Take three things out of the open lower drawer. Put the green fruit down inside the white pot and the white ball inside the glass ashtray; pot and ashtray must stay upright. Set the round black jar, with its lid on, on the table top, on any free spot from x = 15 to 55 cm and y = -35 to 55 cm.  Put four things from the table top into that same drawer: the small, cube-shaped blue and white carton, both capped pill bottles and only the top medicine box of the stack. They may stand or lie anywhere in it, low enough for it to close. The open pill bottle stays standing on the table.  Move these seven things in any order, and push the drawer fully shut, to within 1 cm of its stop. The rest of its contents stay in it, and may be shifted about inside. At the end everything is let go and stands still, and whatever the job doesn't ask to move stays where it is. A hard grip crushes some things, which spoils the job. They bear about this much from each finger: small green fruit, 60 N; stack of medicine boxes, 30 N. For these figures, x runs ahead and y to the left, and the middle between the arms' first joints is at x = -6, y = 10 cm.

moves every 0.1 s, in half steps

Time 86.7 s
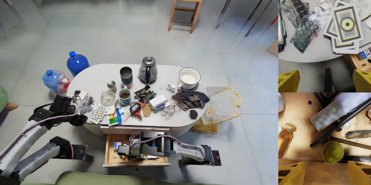C560 R490783279499600500599501512052 L413704324519591537589499455066

R524520494500522496500
R522516494500518496500
R520510494500512496500
R516506497500506496500
R516504497
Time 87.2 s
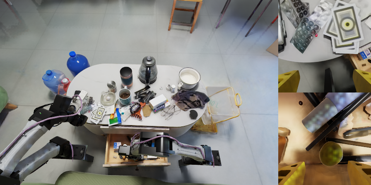C560 R491785279499600499600501505052 L413704324519591537589499455066

R516504497
R516504499
R514504499
R512502499
R506500499
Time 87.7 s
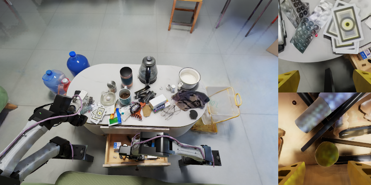C560 R492785279500600499600500503052 L413704324519591537589499455066

hold
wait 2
R500508498
R502516498
R500524498
R496526500
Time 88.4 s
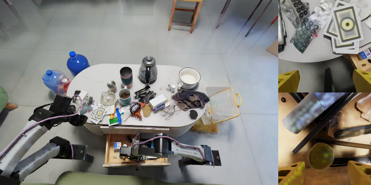C560 R495788278503600499600497504052 L413704324519591537589499455066

R488516501
R480512504503500506500
R480510504503500506500
R482512504
R484514503
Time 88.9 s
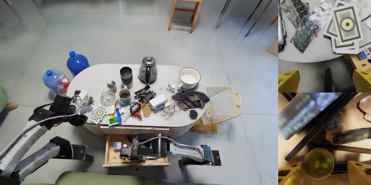C560 R495791278503600499600497504052 L413704324519591537589499455066

R484516503
R480512504
R480506504
R480500504503500506500
R480498504503500506500
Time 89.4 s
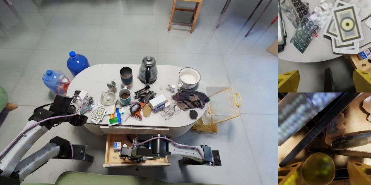C560 R495793278503600499600497504052 L413704324519591537589499455066

R480498504
R482498506
R484498505
R490500503
R496500502
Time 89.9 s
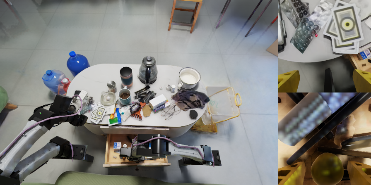C560 R493793278501600500600499504052 L413704324519591537589499455066

hold
hold
hold
R502502500500500500495
R502502500500500500495
R502500500500500500491
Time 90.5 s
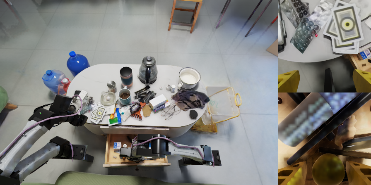C560 R493793278501600500600499504046 L413704324519591537589499455066

R502500500500500500491
R502500500500500500491
R502500500500500500491
R502500500500500500491
R502500500500500500491
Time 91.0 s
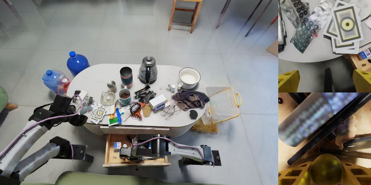C560 R492793278500600500600500504030 L413704324519591537589499455066

R502500500500500498491
R504500500500500498491
R504500500500500498491
R502500500500500498495
R504500500500500498495
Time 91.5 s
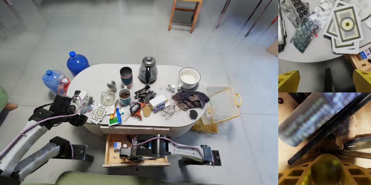C560 R492793278500600500600500504028 L413704324519591537589499455066

R502490500500500498495
R502482500500500498506
R502474500
R500466500
R500440502
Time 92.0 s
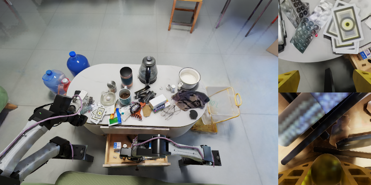C560 R495793278503600500600497504028 L413704324519591537589499455066

R496414502
R491372507501500506500
R489344509501500510500
R505332514505502508500
R522334518508502503500
